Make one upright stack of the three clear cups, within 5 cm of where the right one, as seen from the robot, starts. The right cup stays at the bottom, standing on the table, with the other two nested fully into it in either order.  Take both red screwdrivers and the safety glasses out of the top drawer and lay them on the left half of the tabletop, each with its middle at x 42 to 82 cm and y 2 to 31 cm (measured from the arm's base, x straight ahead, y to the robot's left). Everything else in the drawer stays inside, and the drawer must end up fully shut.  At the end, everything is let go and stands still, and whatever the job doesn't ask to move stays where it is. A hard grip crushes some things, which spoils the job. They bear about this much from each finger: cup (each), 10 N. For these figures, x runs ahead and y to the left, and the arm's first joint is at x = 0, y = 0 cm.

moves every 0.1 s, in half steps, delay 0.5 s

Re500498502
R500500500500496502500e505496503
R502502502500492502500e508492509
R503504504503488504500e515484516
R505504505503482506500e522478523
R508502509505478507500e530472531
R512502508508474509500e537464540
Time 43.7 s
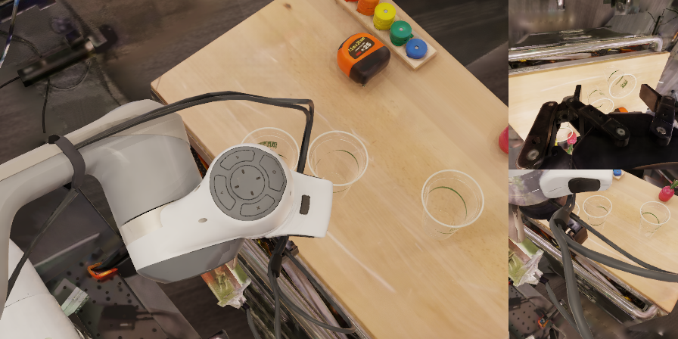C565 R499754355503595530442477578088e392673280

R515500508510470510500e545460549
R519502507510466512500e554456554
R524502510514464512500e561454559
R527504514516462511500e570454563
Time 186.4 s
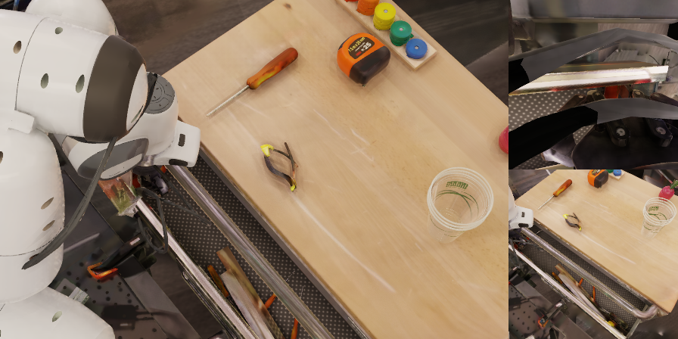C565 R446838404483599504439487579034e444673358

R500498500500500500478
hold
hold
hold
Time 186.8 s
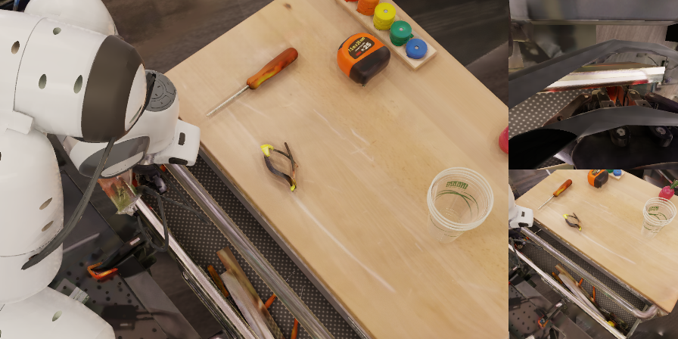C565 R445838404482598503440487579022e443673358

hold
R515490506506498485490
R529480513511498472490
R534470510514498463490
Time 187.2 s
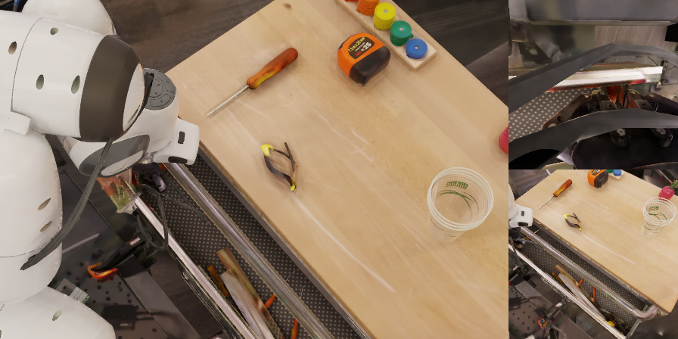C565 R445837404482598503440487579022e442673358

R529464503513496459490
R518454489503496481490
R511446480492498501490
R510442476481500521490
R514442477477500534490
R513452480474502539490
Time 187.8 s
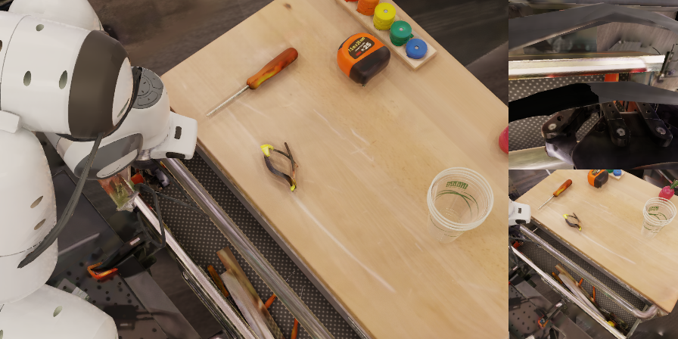C565 R450835407496600508438491578022e438671357

R507466479472502541490
R485474462471500541490
R469476450471498541490
R453460437471498541490
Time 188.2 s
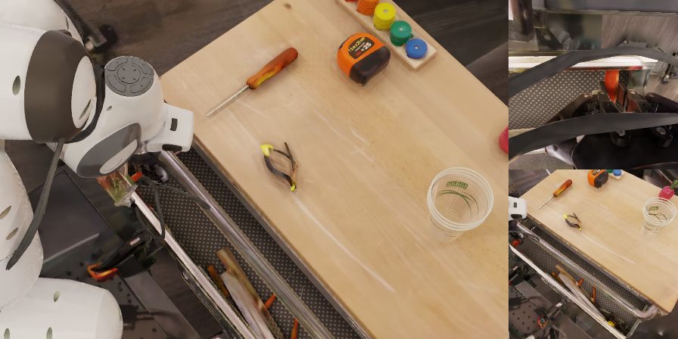C565 R450828404490600500437494577022e433667352

R443442428472498541490
R440428421479498534490
R439418415486500525490
R455396424496500511490
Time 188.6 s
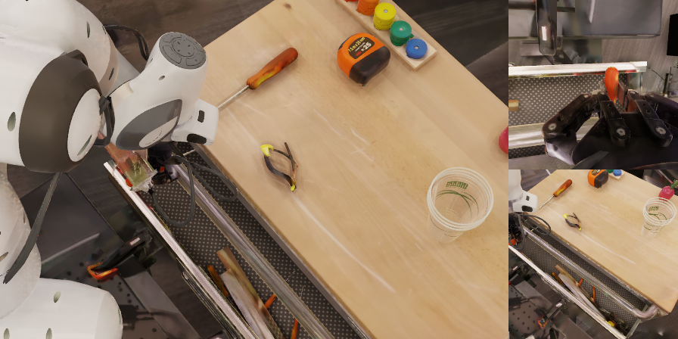C565 R448822397468594485440493580022e436665346

R468376432
R520376476514504489490
R567384513525504482490
R593420537527506477490
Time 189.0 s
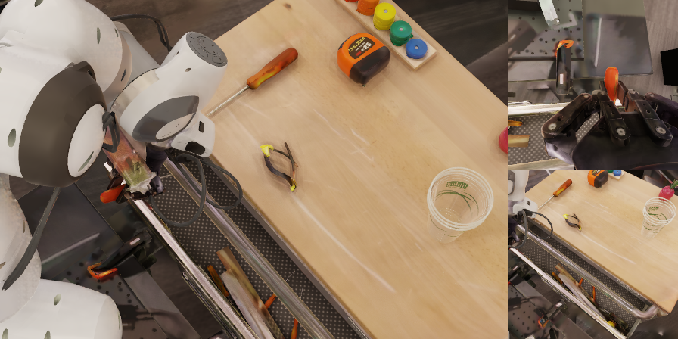C565 R438814385451582470440494580022e437663339

R599454544525504478490
R595482545519504481490
R594502555517502481490
R598510565515500481490
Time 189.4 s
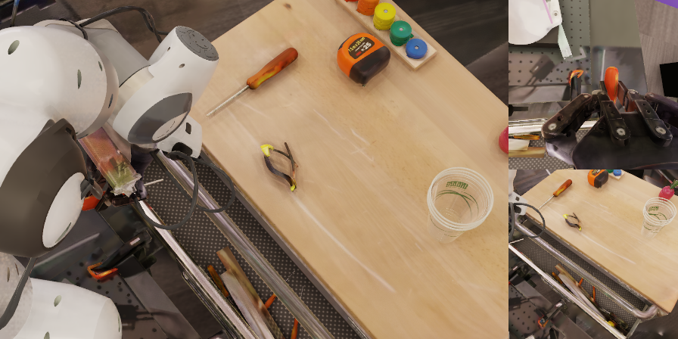C565 R438798380453583471439494579022e435658322

R599514568515498481490
R601522572513498482490
R601528572513496484490
R601534572511496484490
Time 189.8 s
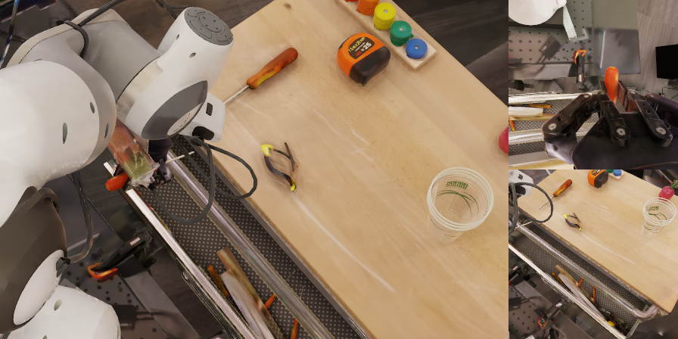C565 R450790384461590481440491580022e433657312

R604534574510494486490
R606532575510494486490
R606530575508494487490
R606532575508494488490
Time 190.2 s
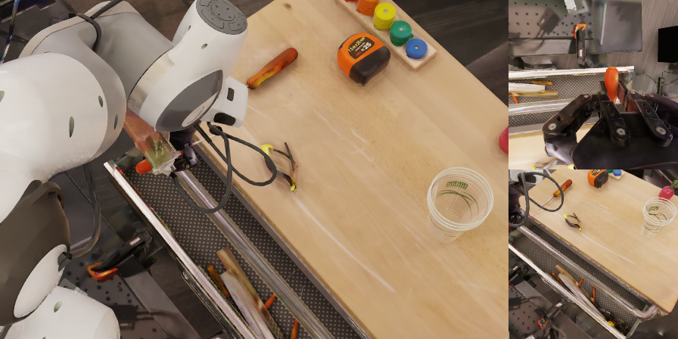C565 R461790392469594488441491580022e434657315

R604534574508492488490
R599536570509492490490
R579534560507494493490
R559546549505494495490
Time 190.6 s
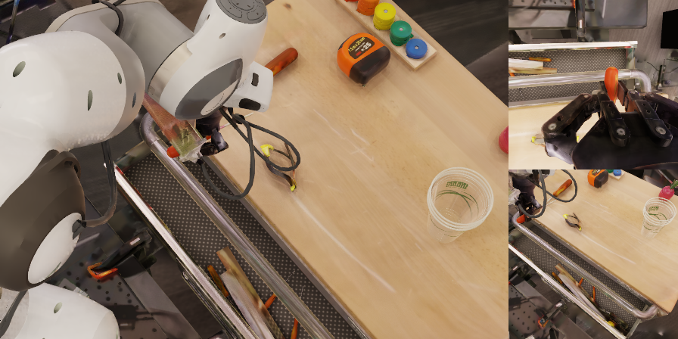C565 R473792400475597492441491580022e437658323

R541554540505494495490
R530558533508496497490
R523550531508496499490
R519546529508496499490
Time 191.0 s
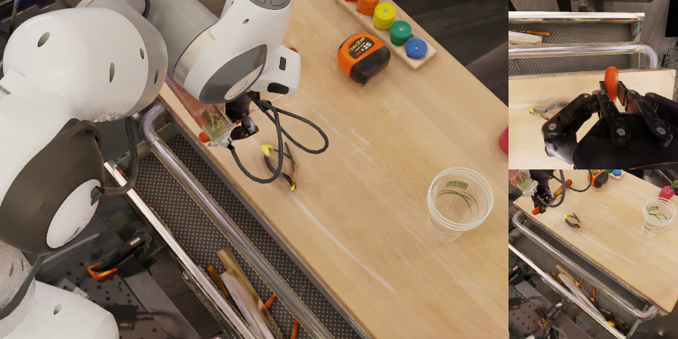C565 R485794408480598494440492579022e440660331

R517540530508496499490
R517538530508496501490
R515538530508496501490
R515540530508496501490
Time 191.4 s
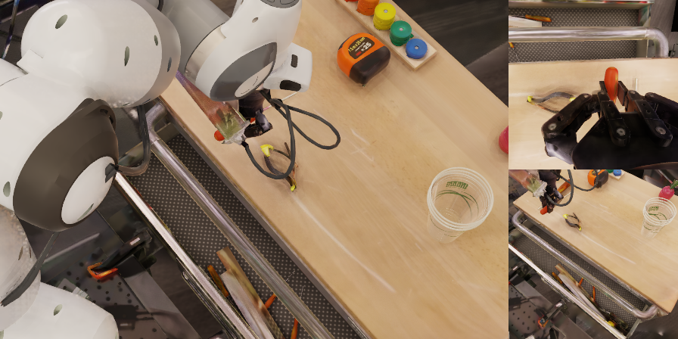C565 R489798409483598494439494579022e442662337

R515540530508496501490
R513538530508496501490
R513532528508496501490
R511526529508498501490
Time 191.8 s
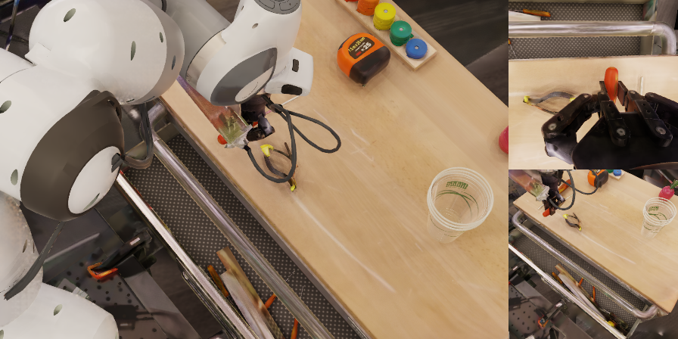C565 R490801410484598494439494579022e443663339

R511522527508498501490
R511520527508498501490
R511520527508498501490
R510520521506496501490
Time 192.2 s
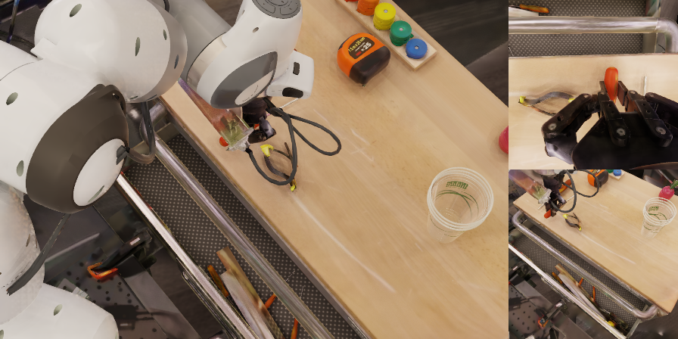C565 R490804410484599494439495579022e443664341

R508516513
R505510507
R503502504
R498496500
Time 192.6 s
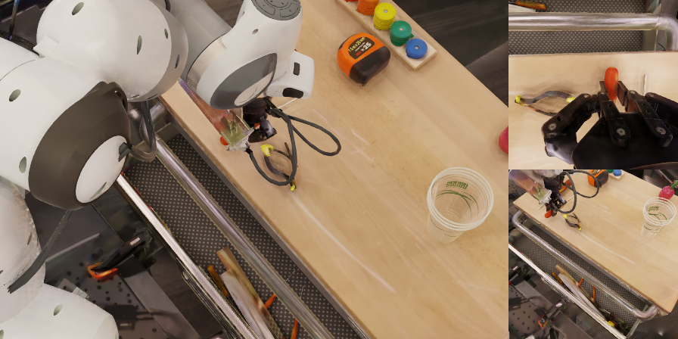C565 R491805412484599497439493579022e444665342

R498496498
R495496497
R497496496
R497496496
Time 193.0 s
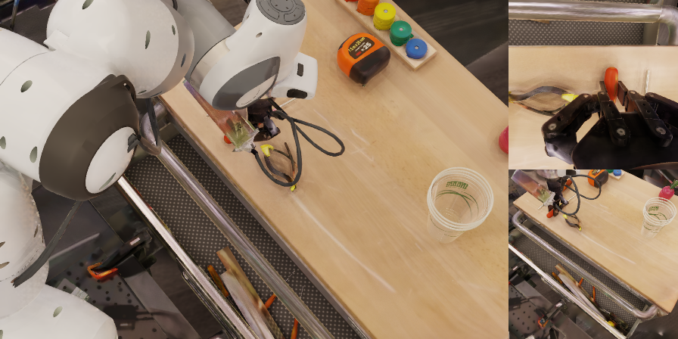C565 R492807414484599498437492578022e445666345

R497496496
R497496496
R497496496
R497496496
R497496496
R497496496
R497496496
R497496496
R497498496
R497498496
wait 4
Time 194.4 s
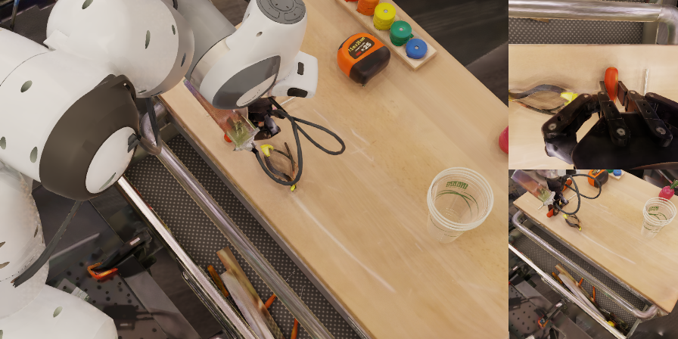C565 R492807414484599498437491577022e445666344

hold
R500502500500500500520
R500502500500500500520
R500502500500500500520
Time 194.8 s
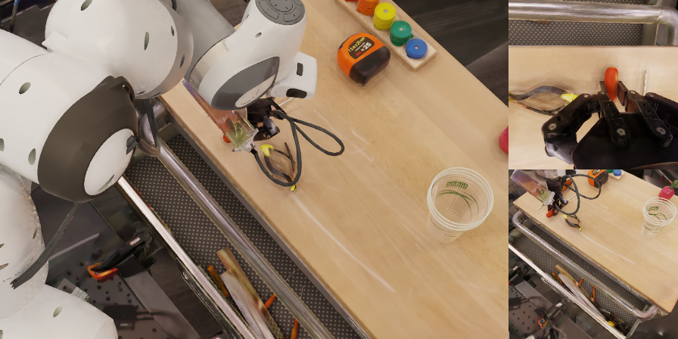C565 R491807414484599498437491577022e445665344

R502500502500500500512
R502500502
R502500502
R500500502
R502500502
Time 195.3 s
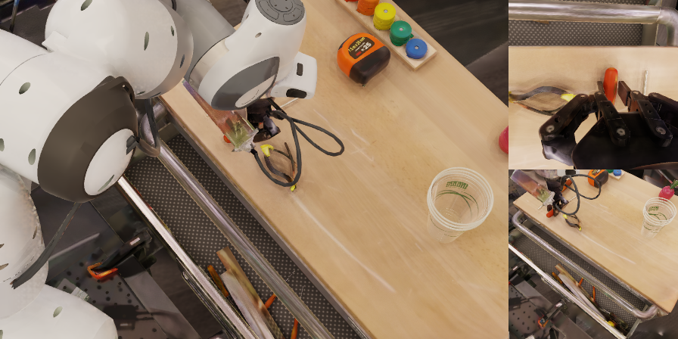C565 R491807414484599498437491577039e445665344

R502500502
R502500502
R502500502
R502500502
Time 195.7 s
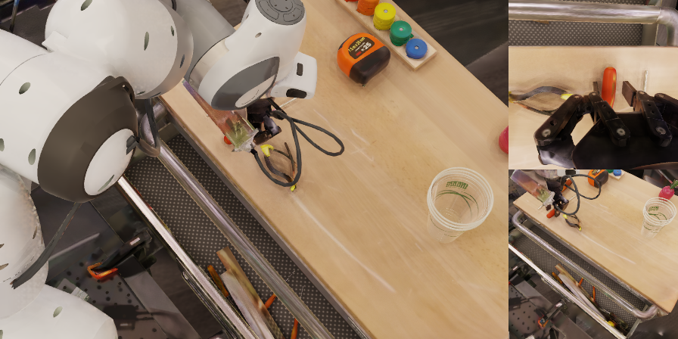C565 R492806414484599498437491577042e444665343

R500500502
R502500502
R502500502
R500502500
R500502500
R484474487495500497500
R467444473490498491500
R444450455485496486500
R423466438483496483500
R411488428481498481500
R429502437485498486500
R431508439485498484500
R433510438485498482500
R426512435482496479500
R437508450487498484500
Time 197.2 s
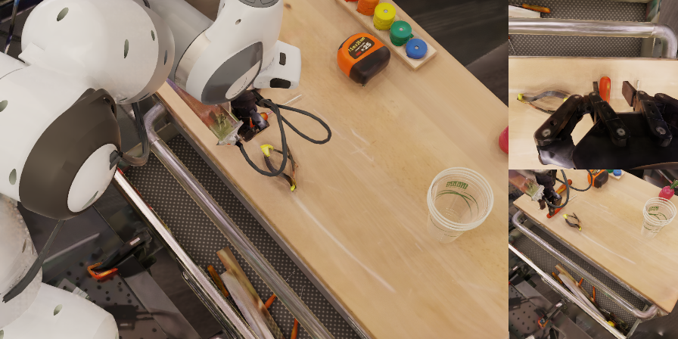C565 R484801408491599490435501576042e441662337

R435510450489498484500
R432514449491498481500
R428518443488496478500
R440514455491496481500
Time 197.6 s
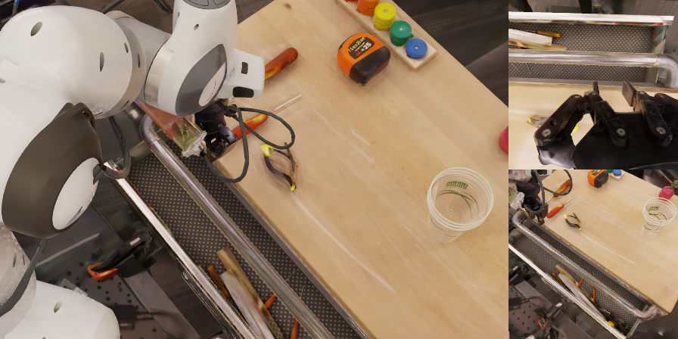C565 R475803400497598482434512574042e437660331

R436522460497498480460
R437530464503498479460
R429538463506498477461
R440532470507498483471
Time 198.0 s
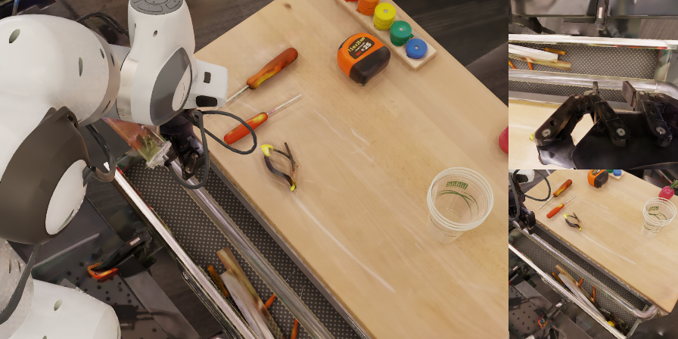C565 R465806393505597475434522572042e435659329

R439538474507498481481
R439546478509498480491
R434556479508498476500
R444550483505500483500
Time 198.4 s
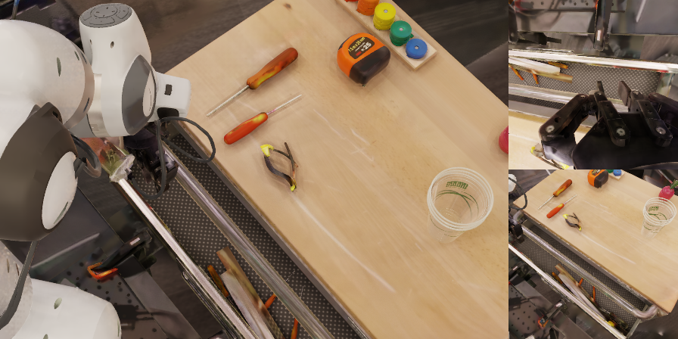C565 R456810388514595473435529570020e432659328

R455566499511500482500
R468580516519498479500
R473590523520498476500
R479600532522498474500
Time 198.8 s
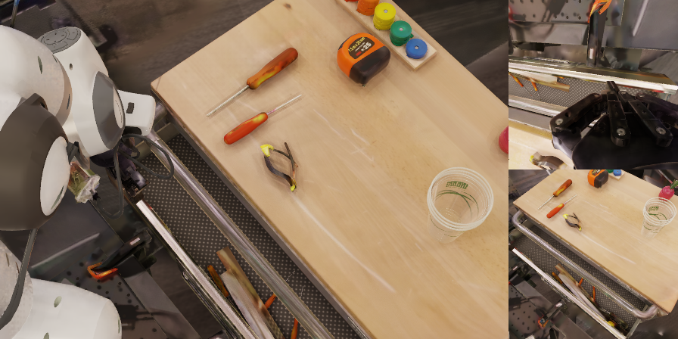C565 R447815384524594476437534570000e430659330

R490604546524498472500
R495586543519498479500
R516568546519498479500
R539548550520496476500
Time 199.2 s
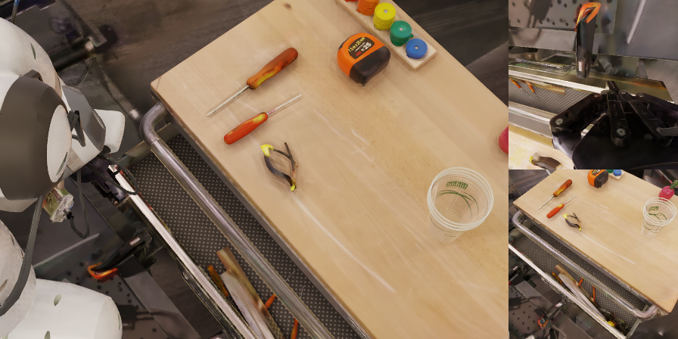C565 R443822384535592484441536572000e430662338

R554534558524494472500
R568524566527492469500
R571520571528492471500
R571520569526492473500
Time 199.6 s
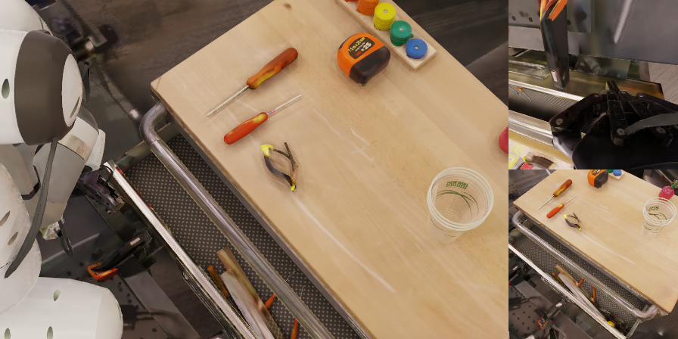C565 R443833389547588494444535575000e429668352

R566520566524492476500
R561520563523492478500
R559522559521492480500
R554522556519494483500
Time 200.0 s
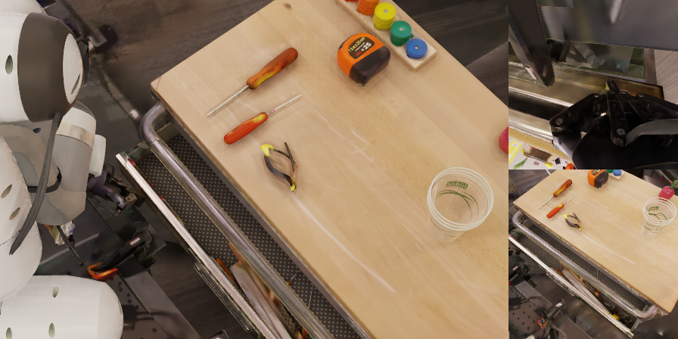C565 R451835396558581505446533578000e427672360

R540520542514494487500
R535520539513494492500
R528518534509494494500
R528516532509496494500
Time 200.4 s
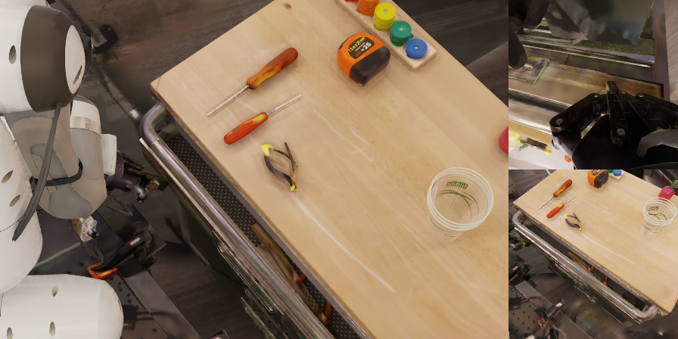C565 R460836404567573516448530580000e427676365

R523514527507496495500
R520514525506496497500e519520519
R518514523504496497500e523516516
R518514523
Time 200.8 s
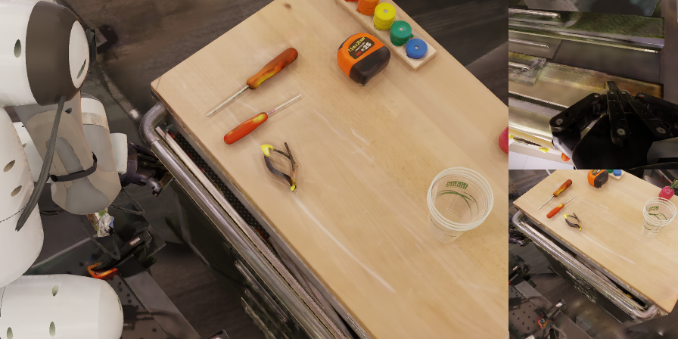C565 R466837409570568521448528581000e427679368

R522512525
R527512530
R527512530
R527512530
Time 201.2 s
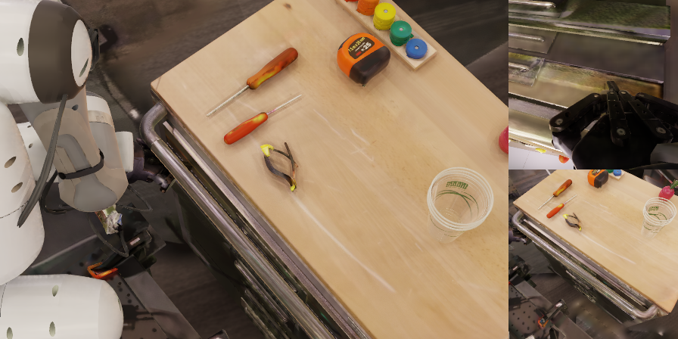C565 R468837411571566522449528581000e428680369

R527512530
R527512530e525516514
R527512530e525516514
R527510530
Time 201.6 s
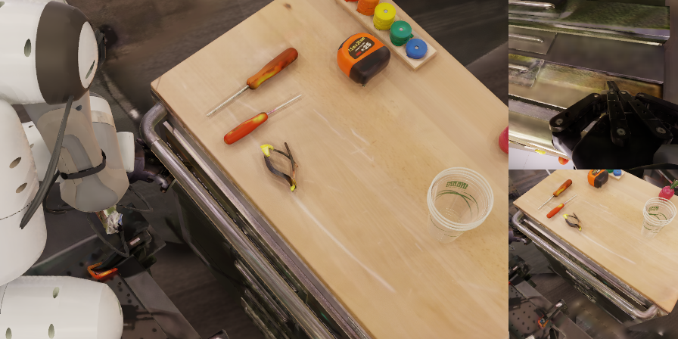C565 R468837411571567522449527581000e429680369

R527510530
R527508530501496496500
R527508530501496496500
R527508530501496496500
R506496511500496498540
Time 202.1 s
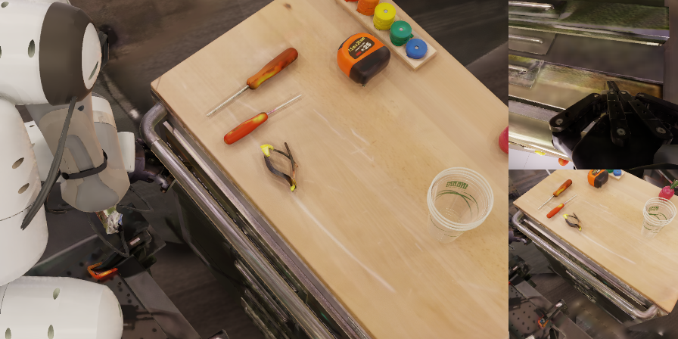C565 R468837411571567522449527582000e430680369

R485484494496496501540
R468476481494496503540
R466474479494496503540
R458470467492498503540
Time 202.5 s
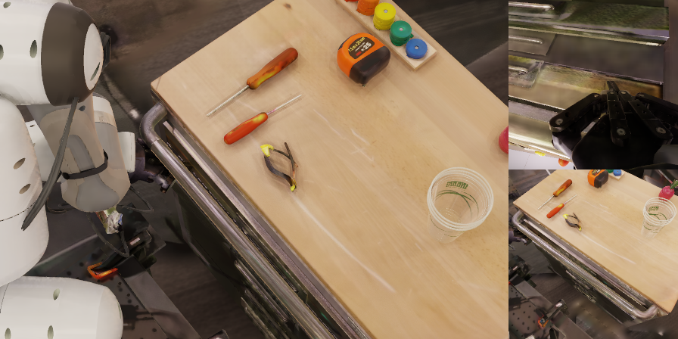C565 R468837411571567522449527582000e430680369

R456470459493500505540
R458472456493500505540
R461474460493498505538
R463478464492498503529
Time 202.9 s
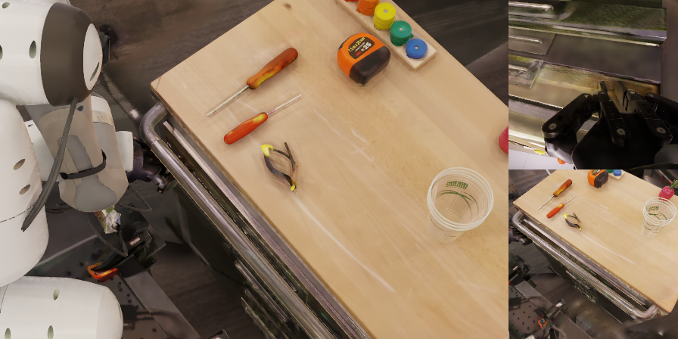C565 R466836411570568523448527581031e430679368

R466482467492498503520
R467486471493498505511e502480473
R469488473495498505500e502482475
R473488472495498505500
